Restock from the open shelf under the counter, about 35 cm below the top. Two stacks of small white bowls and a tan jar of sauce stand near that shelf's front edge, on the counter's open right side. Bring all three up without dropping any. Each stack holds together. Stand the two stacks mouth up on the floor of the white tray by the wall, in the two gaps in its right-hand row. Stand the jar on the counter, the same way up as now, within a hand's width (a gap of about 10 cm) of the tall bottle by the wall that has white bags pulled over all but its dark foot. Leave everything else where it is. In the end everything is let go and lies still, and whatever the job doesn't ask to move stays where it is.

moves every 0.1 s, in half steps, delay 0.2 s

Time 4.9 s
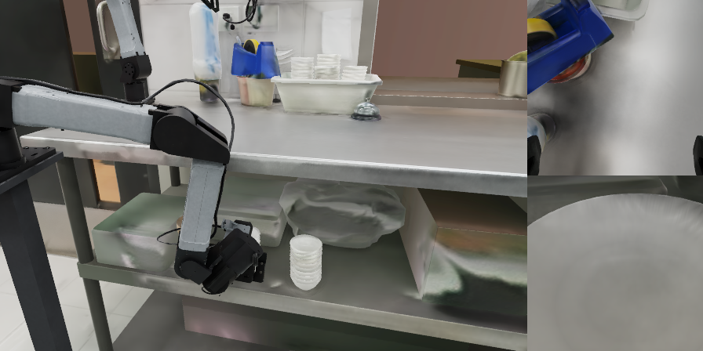C521 R491624438521534592597503477098 L469478522543590500500500400098

R516502501497508497460
R513502500497506497460
R513502500495506494460
R512502502495506494460
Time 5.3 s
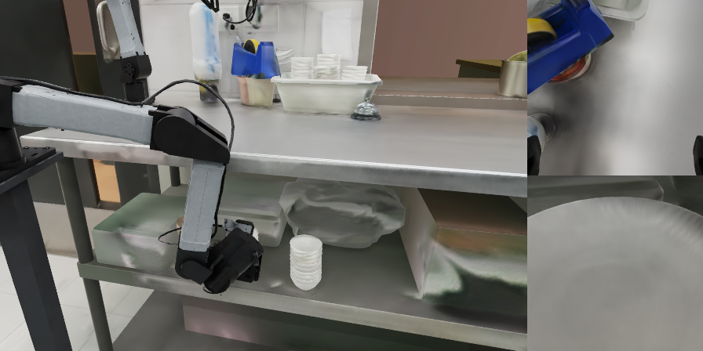C521 R492624438522534591597503476070 L469478522543590500500500400098

R507492477495506494490
R498482453497504497490
R487466419496508499490
R487448391498514499490
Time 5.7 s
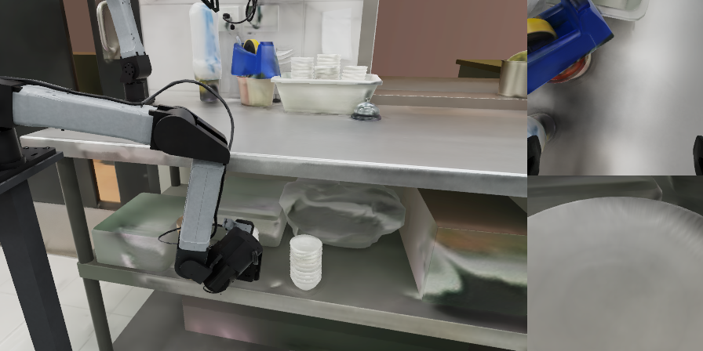C521 R492624438523535591597502475070 L469478522543590500500500400098

R492426364500528494490
R499406353502538486490
R512370359503540478490
R523342369501538471490
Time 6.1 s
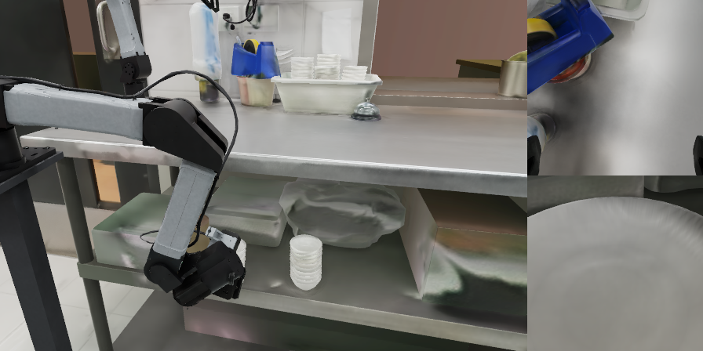C521 R484622419532541586591510461070 L469478522543590500500500400098

R534310408499524468490 L501504482499510496500
R542292438497512468490 L503510463498520493500
R542282467498502472490 L504520426496540486500
R533284487499496477490 L506520399494556479500
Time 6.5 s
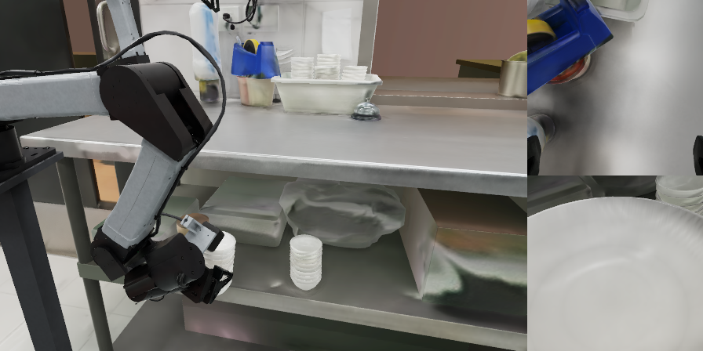C521 R481603400552541575579510440070 L469478521543590500498500400098

R520292496502494486490 L516518379489566474500
R508302500504494493490 L529516371487572469500
R499308504505494497490 L544518365482574469500
R494310505506494502490 L551520361480578471500
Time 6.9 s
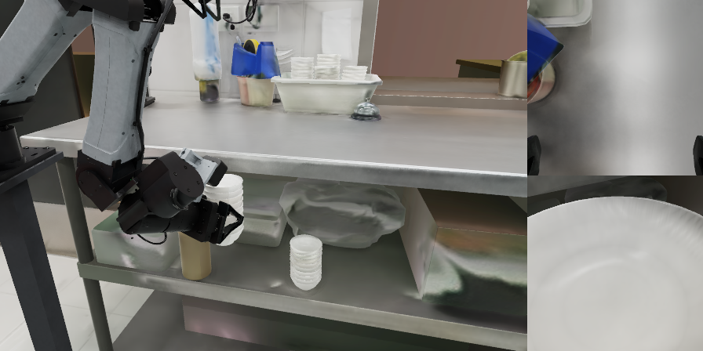C521 R487569397557538573579500439070 L469485507546588486472499404098

R489316515508488507490 L561520356477580472500
R484320524510484509490 L567526351477582474500
R495358565509462511490 L563528348476584476500
R497388606509438511490 L559526349474584475500
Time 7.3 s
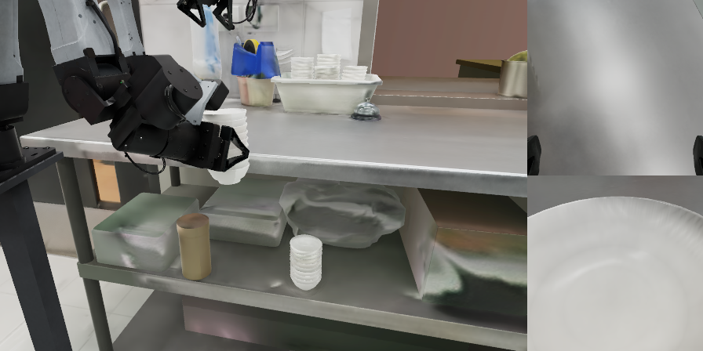C521 R490539396558536573579495439070 L476491489544582463440496420098

R497440639509422511490 L556520346472586475500
R488472649509416511490 L556508344469586472500
R478492648511428512490 L549494341470576474500
R474486647512442508490 L537492346474566477500
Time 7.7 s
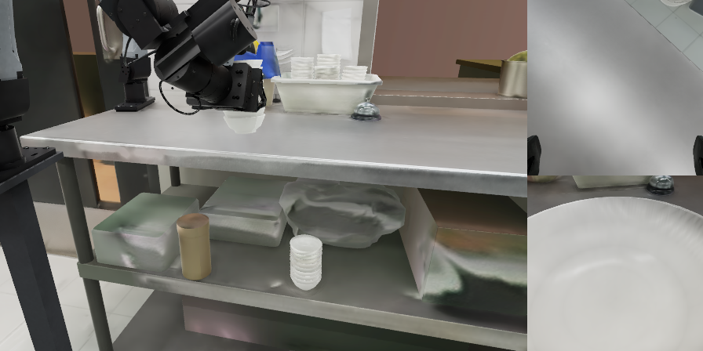C521 R496524411535539585593496463070 L485503469529576442415493449098

R472470617514462502490 L520492360480550483500
R484458587515476498490 L510494373485538487500
R497454543516488496490 L503496401488524492500
R508456515516494496490 L502496419491518495500
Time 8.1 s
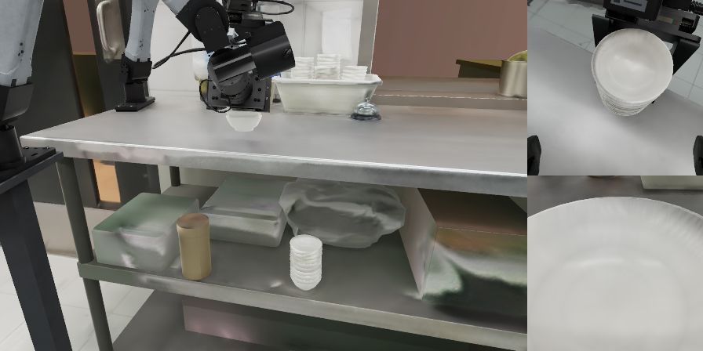C521 R493528434506542591600502492070 L493507447515569429403497476098

R509456505514496496490 L501494450492512498500
R505456504514496496490 L502490471494508498500
R503458503514496496490 L498490487494506498500
R501458502514496496490 L497488489494506498500
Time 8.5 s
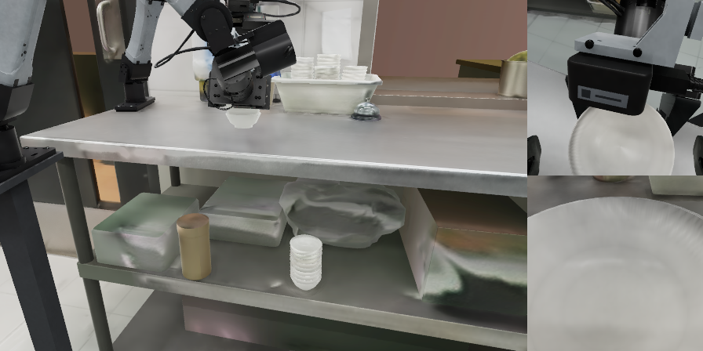C521 R493528437504541591600502495070 L493508436512567427401499483098

R501462502513496498490 L497490489496506499500
R499468502511498497490 L495490488496506499500
R498476499509498499490 L497490489496504499500
R498484499 L496498493
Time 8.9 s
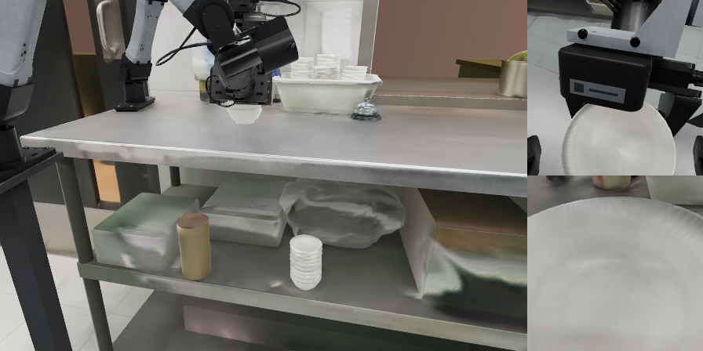C521 R494525438503538592600502496070 L494507436512566426401499484098

R498488499 L495502494
R498492499 L497502495
R500494500
R500494500
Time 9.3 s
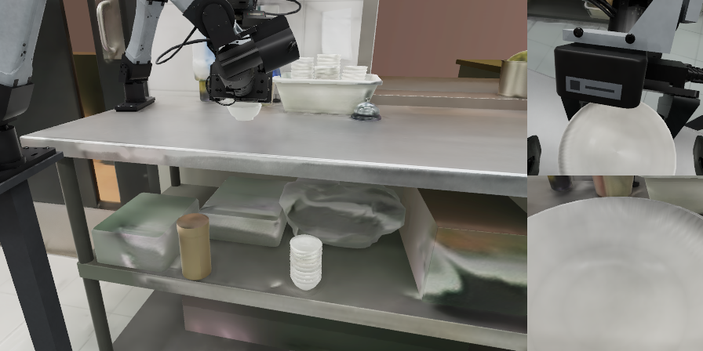C521 R493524438502535594600502497070 L493507435510565425401499485098

R500494500
hold
hold
hold
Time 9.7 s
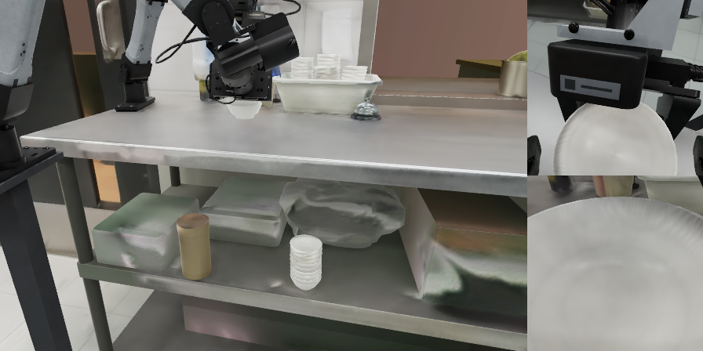C521 R493523438503535594600502497070 L493507435510565425401499485098

R500504500
R500504500
R500504500
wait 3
L502506501
L502514499
L501516498
L500516500
L497520503
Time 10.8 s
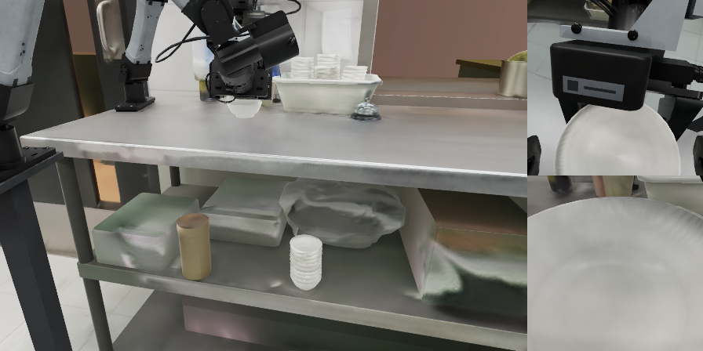C521 R493522438503535594600501497070 L493506434511565424401500485098

L494522505
L494522505
L494522505
L494520505
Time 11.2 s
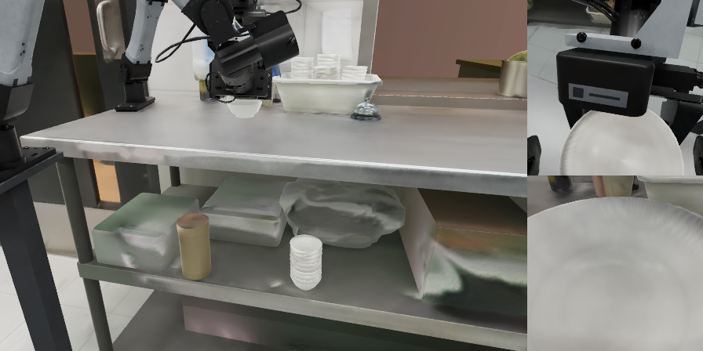C521 R493522438503535594600501497070 L494506434512564424401501485098

L497514503
L498510501
L500504500
hold
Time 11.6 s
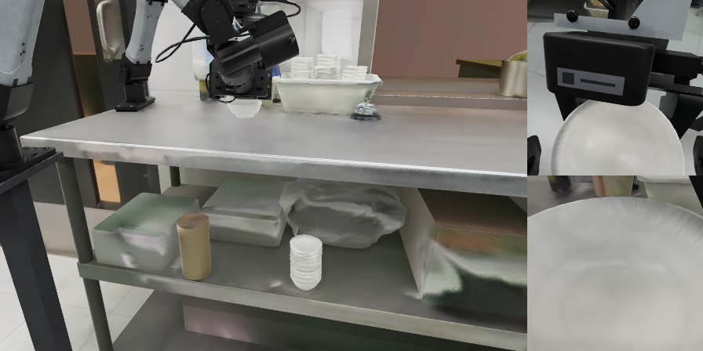C521 R493522438503535594600501497070 L493508434511565425401499485098

hold
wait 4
L501500502500500500460
L501500502500500500460
L500500500500500500460
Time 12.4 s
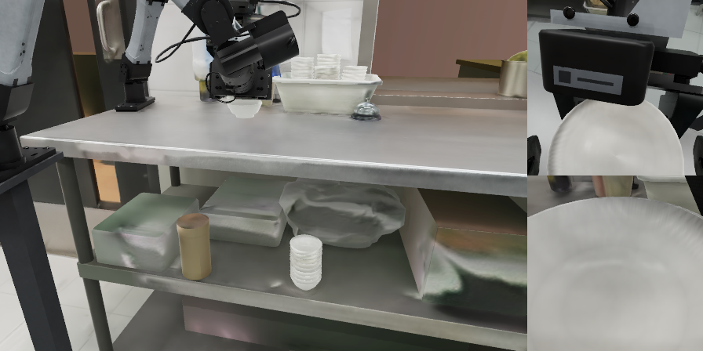C521 R494523438503535594600501497070 L493509434510565425401499486089

L502500501500500500460
L502500501500500500460
L502500501500500500460
R498502499500500500528
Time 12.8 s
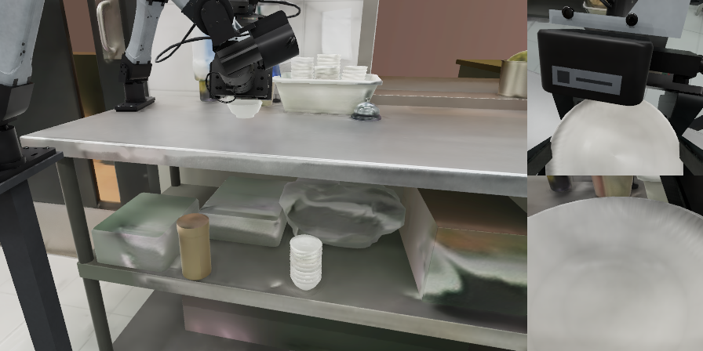C521 R494523438503535594600501497070 L493509434510565425401499486073

R498502499500500500528
R498502499500500500525
L500488500
R496502501 L501476498495500496490
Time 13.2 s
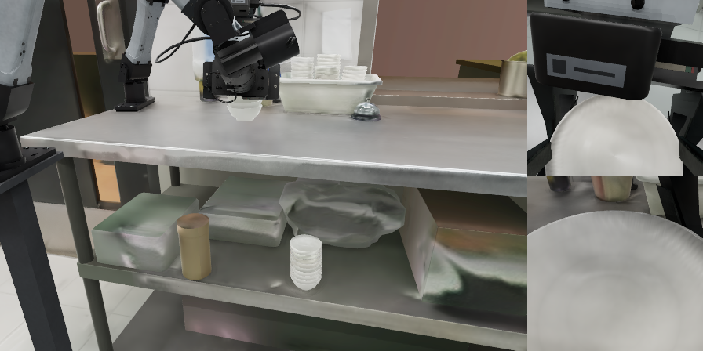C521 R494522438503535594600500497097 L493511434510567426401498485073

L501474498495500496490
R497500474499504502500 L501476498495502496490
R497500449499506502500 L501476498495502496490
R504500399499520502500 L501470523495490496490
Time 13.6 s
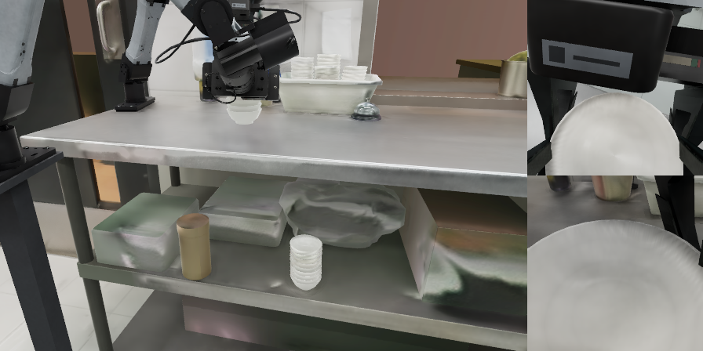C521 R494523438503535594600500496097 L493512435509567427401497485073

R509500361500530500500 L502464547495480496490
R520502347500548500500 L514454577495460494490
R531502351501558498500 L536438595494442492490
R539528367499562498500 L563430588495426488490
